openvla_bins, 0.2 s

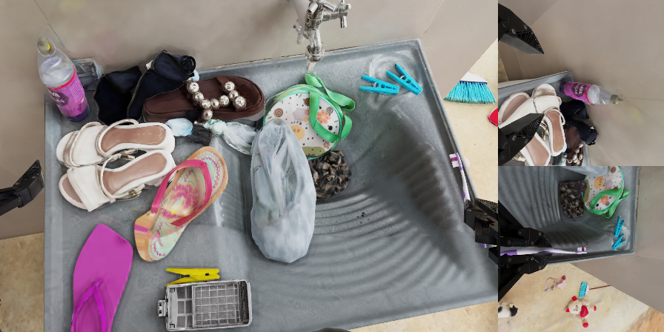R 407 76 720, 2 -28 96, 99 -13 -6, 10. L -405 -12 685, 7 -55 83, 100 8 -3, 103. Camera 769, 0 -36 -93

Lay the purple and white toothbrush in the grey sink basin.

128 129 129 128 128 128 0 128 128 128 128 128 128 255
